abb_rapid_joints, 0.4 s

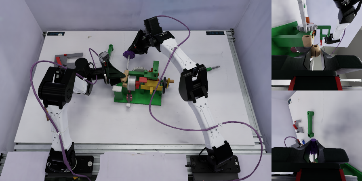R joints 25 153 146 -38 -21 49, 555 50 108, 44 62 -65, -8 -70 -71, 18. L joints -8 125 55 69 73 -87, 375 82 129, 16 -99 -1, -1 -1 100, 33. Camera -155 3 955, 48 2 -88, 0 -100 -2
T_ROB_R: MoveAbsJ [25.2,152.6,146.2,-37.5,-21.3,49.2], vmax, fine, tool0;
T_ROB_R: g_MoveTo 17.9;
T_ROB_L: MoveAbsJ [-7.8,125.5,54.7,69.2,73.4,-86.8], vmax, fine, tool0;
T_ROB_L: g_MoveTo 33.1;

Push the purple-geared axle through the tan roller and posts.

T_ROB_R: MoveAbsJ [25.2,152.2,145.9,-37.0,-21.3,49.1], vmax, fine, tool0;
T_ROB_R: g_MoveTo 0.0;
T_ROB_L: MoveAbsJ [-7.9,126.1,54.7,69.7,73.5,-86.8], vmax, fine, tool0;
T_ROB_L: g_MoveTo 0.0;
